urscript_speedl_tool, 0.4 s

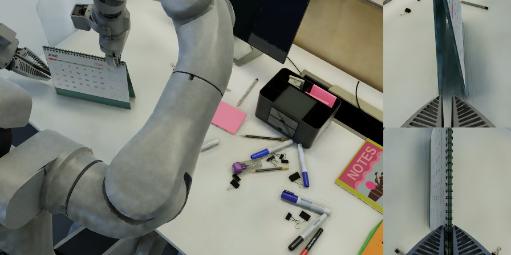R -202 884 827, -10 97 22, 23 -19 95, 9. L -442 1019 897, 70 71 -5, -19 12 -97, 12. Camera 1074, 1 82 57, 100 -1 0

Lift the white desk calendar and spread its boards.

speedl(in_tool([0.000, 0.000, 0.000, 0.00, 0.00, 0.00]), a=5) # right
rq_move(244) # right
speedl(in_tool([0.001, -0.007, 0.002, -0.08, -0.05, 0.13]), a=5) # left
rq_move(227) # left
